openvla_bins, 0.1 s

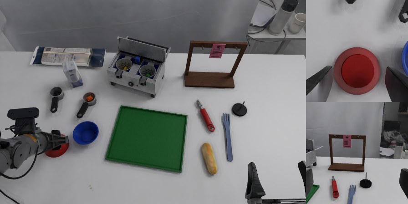R 274 145 503, -3 -84 55, 100 -3 1, 105. L -319 111 697, -5 2 100, 100 -8 5, 60. Camera 722, 0 -54 -84

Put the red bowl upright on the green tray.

128 128 128 128 128 128 255 128 129 132 127 128 128 146
